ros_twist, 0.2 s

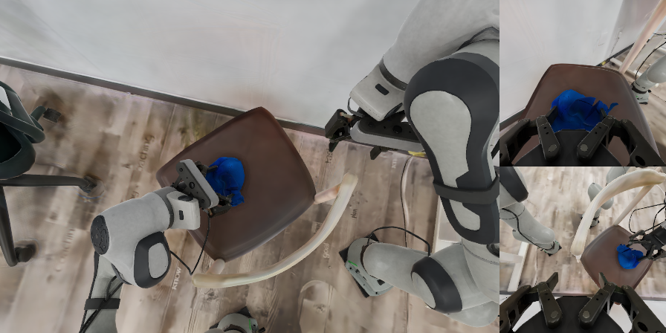R 360 -212 667, -25 30 -92, 61 79 9, 87. L 466 55 485, 5 -71 -71, -99 -12 6, 88. Camera 330 50 1295, 17 -9 -98, -48 -88 0

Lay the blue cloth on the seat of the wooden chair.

right_twist: {linear: {x: 0.000, y: 0.000, z: 0.000}, angular: {x: 0.00, y: 0.00, z: 0.00}}
right_gripper: {position: 0.087}
left_twist: {linear: {x: -0.001, y: -0.001, z: 0.002}, angular: {x: 0.02, y: 0.02, z: -0.03}}
left_gripper: {position: 0.087}
